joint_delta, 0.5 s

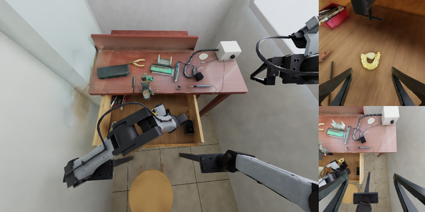R joints -14 76 99 -85 -5 -12, 268 -360 318, 48 -3 -88, -2 -100 2, 98. L joints -64 150 92 -32 -48 -91, 298 -16 -113, 66 34 -67, 45 -89 -1, 86. Camera 70 5 574, 39 -5 -92, -5 -100 3

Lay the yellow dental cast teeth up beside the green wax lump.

L501497497503488497499
